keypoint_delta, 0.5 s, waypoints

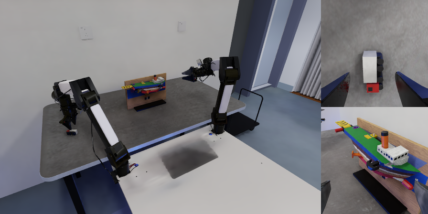R 155 413 1151, -97 23 8, 9 0 100, 87. L -513 604 845, 0 100 0, -4 0 -100, 49. Camera 666, 0 49 87, 100 0 0

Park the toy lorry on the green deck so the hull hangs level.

R500499500500500495501500504 L500546500500500495500500504
